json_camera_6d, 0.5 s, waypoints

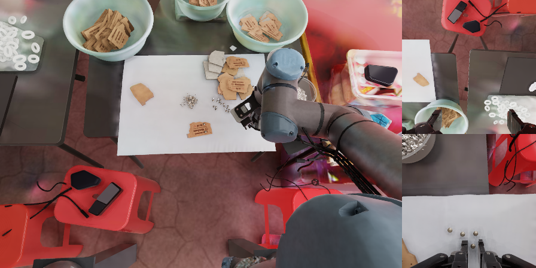R 170 -48 803, -5 33 94, -1 94 -33, 16. L -438 -65 373, -7 -14 99, -100 4 -7, 87. Camera 768, 4 -32 -95
{"right": {"position": [0.170, -0.048, 0.803], "rotation": [0.999, 0.027, 0.040, -0.012, 0.944, -0.328], "gripper": 0.016}, "left": {"position": [-0.438, -0.065, 0.373], "rotation": [0.025, 0.990, 0.141, -0.997, 0.035, -0.069], "gripper": 0.087}}

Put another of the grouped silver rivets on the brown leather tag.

{"right": {"position": [0.169, -0.045, 0.811], "rotation": [0.999, 0.028, 0.040, -0.013, 0.944, -0.329], "gripper": 0.015}, "left": {"position": [-0.438, -0.065, 0.373], "rotation": [0.025, 0.990, 0.142, -0.997, 0.035, -0.069], "gripper": 0.087}}
